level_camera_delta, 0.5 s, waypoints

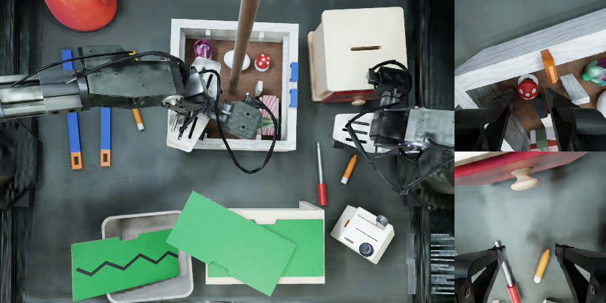R 268 649 41, 1 100 0, 99 -1 -17, 59. L -28 627 90, 19 98 -6, 33 -1 94, 39. Camera 701, 3 100 3, 100 -3 0

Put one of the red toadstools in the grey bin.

R500500500500500500501 L492511498501501502501
